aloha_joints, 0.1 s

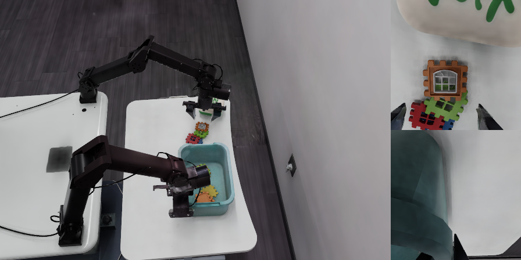R joints 11 110 74 -47 -22 104, 352 -173 109, 1 39 -92, -100 5 1, 14. L joints -16 146 129 -73 -1 -93, 467 166 65, -5 1 -100, 97 -23 -5, 67. Camera 346 -768 1184, 6 62 -79, 100 -9 0
[-0.274, 2.551, 2.245, -1.269, -0.020, -1.627, 0.76, 0.190, 1.922, 1.290, -0.826, -0.385, 1.809, 0.16]

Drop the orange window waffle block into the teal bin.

[-0.274, 2.562, 2.229, -1.248, -0.021, -1.625, 0.77, 0.190, 1.925, 1.289, -0.827, -0.377, 1.812, 0.11]
